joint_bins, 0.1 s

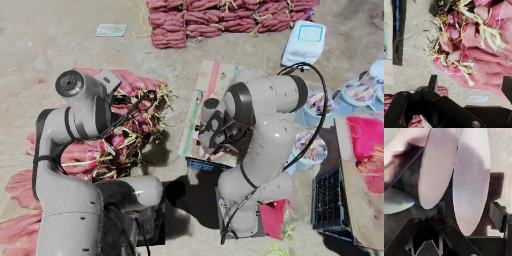R joints -3 16 14 -158 -26 172 57, 355 -113 27, 0 0 -100, 37 93 0, 65. L joints 3 -63 7 -161 4 126 6, 346 278 428, 46 1 -89, 1 100 2, 89. Camera -167 7 1138, 47 -3 -88, -7 -100 0

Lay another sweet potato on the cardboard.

128 128 128 128 128 128 128 189 128 128 128 128 128 128 128 255
